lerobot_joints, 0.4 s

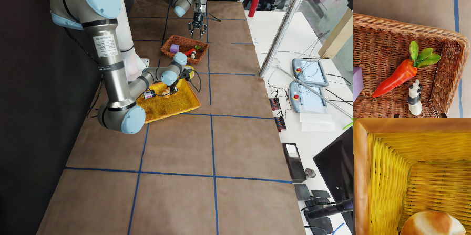R joints 30 -73 103 -80 125 38, 313 -227 29, -25 9 -96, 46 -86 -21, 48. L joints -48 -117 -98 -110 -135 -144, 489 207 168, -6 -33 -94, 98 -19 0, 55. Camera 425 -1136 1004, -4 57 -82, 100 6 -1
{"right_j1.pos": 30.0, "right_j2.pos": -72.7, "right_j3.pos": 102.7, "right_j4.pos": -80.0, "right_j5.pos": 125.4, "right_j6.pos": 38.3, "right_grip.pos": 55, "left_j1.pos": -47.8, "left_j2.pos": -116.8, "left_j3.pos": -98.4, "left_j4.pos": -109.9, "left_j5.pos": -134.6, "left_j6.pos": -144.2, "left_grip.pos": 63}

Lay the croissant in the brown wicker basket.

{"right_j1.pos": 31.1, "right_j2.pos": -73.2, "right_j3.pos": 107.1, "right_j4.pos": -84.2, "right_j5.pos": 125.6, "right_j6.pos": 37.4, "right_grip.pos": 9, "left_j1.pos": -45.9, "left_j2.pos": -117.7, "left_j3.pos": -101.1, "left_j4.pos": -108.4, "left_j5.pos": -131.7, "left_j6.pos": -152.1, "left_grip.pos": 100}
